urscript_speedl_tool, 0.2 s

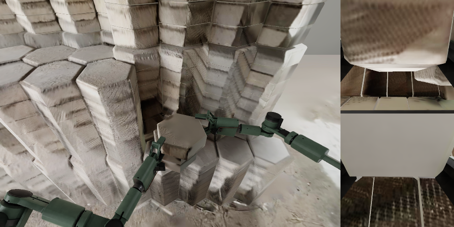R 116 556 563, -98 0 19, 0 -100 0, 73. L -31 556 430, 40 1 92, -1 100 -1, 73. Base. Head -4 42. Camera 1254, 0 66 75, 100 0 0

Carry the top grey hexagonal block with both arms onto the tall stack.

speedl(in_tool([0.003, 0.043, 0.001, 0.00, 0.00, 0.00]), a=5) # right
rq_move(49) # right
speedl(in_tool([-0.001, -0.044, -0.002, 0.00, 0.00, 0.00]), a=5) # left
rq_move(52) # left
set_base([0.000, 0.000, 0.00])
set_head([0.00, 0.00])
